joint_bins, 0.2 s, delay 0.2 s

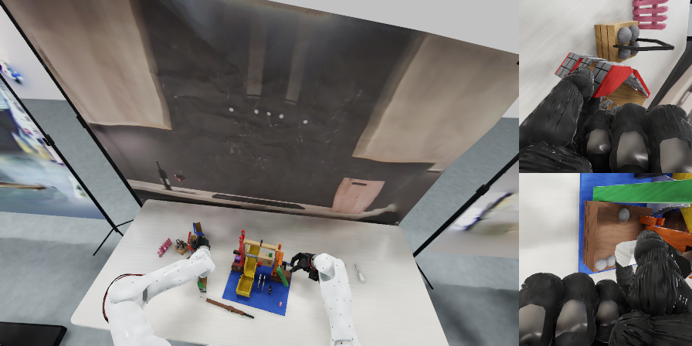R joints -74 -65 82 -85 -33 14 62, 460 -181 106, -23 88 -42, -67 17 72, 16, tips -1 -126 182, -7 -161 180, -4 -125 121, 9 -127 111, 20 -126 101. L joints 27 -46 7 -83 61 26 -44, 536 306 75, -3 33 -94, 99 14 2, 0, tips 12 134 178, 3 155 177, 1 125 124, 13 124 111, 23 124 101. Camera -57 -39 1274, 71 3 -71, 5 -100 1

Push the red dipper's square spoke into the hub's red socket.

128 128 128 128 128 128 128 0 128 128 128 128 128 128 128 128 128 128 128 128 128 128 128 128 129 128 126 128 129 128 0 128 128 128 128 128 128 128 128 128 128 128 128 128 128 128
